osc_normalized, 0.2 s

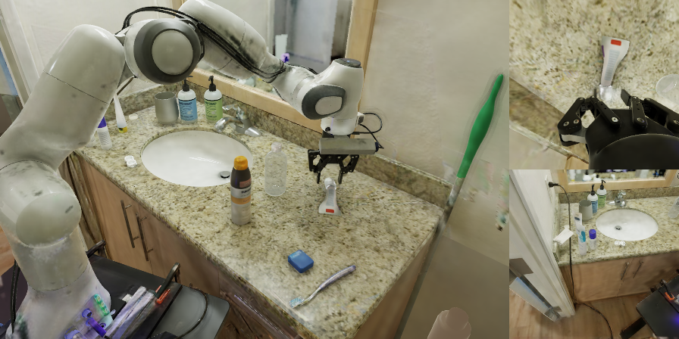R 565 -427 31, -2 2 -100, -36 93 2, 60. Camera -312 -538 650, 77 30 -56, 36 -93 0

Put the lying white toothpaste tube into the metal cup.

[0.002, -0.001, -0.035, 0.000, 0.000, 0.000, -0.38]
